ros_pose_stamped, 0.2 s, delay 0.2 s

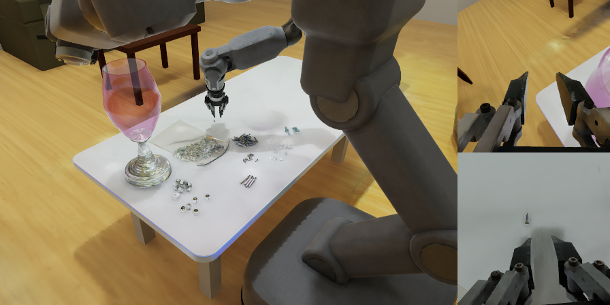R 527 -117 45, 25 -31 -92, -77 -63 0, 22. L 556 385 417, 82 -31 -49, -48 -83 -29, 30. Camera -296 766 734, 53 -61 -59, -76 -65 -1
right_pose: {position: {x: 0.5271, y: -0.1167, z: 0.0451}, orientation: {x: 0.885, y: -0.418, z: 0.186, w: 0.089}}
right_gripper: {position: 0.0222}
left_pose: {position: {x: 0.5560, y: 0.3848, z: 0.4172}, orientation: {x: 0.810, y: -0.294, z: 0.507, w: 0.005}}
left_gripper: {position: 0.0301}

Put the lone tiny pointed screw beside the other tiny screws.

right_pose: {position: {x: 0.5530, y: -0.1249, z: 0.0317}, orientation: {x: 0.879, y: -0.428, z: 0.186, w: 0.094}}
right_gripper: {position: 0.0229}
left_pose: {position: {x: 0.5559, y: 0.3847, z: 0.4169}, orientation: {x: 0.810, y: -0.294, z: 0.507, w: 0.005}}
left_gripper: {position: 0.0297}
